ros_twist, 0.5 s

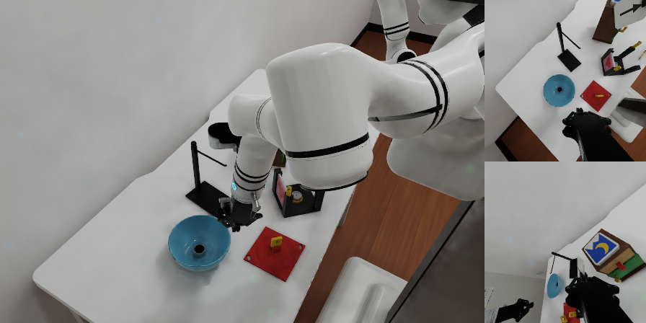R 357 -80 205, 66 56 -50, -1 -66 -75, 5. L 295 295 186, 20 -7 -98, -73 -68 -10, 3. Camera 53 686 799, 37 -63 -68, -85 -52 1

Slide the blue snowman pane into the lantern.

right_twist: {linear: {x: -0.045, y: 0.069, z: -0.008}, angular: {x: -1.02, y: 0.39, z: 0.88}}
right_gripper: {position: 0.000}
left_twist: {linear: {x: 0.000, y: 0.000, z: 0.000}, angular: {x: 0.00, y: 0.00, z: 0.00}}
left_gripper: {position: 0.003}
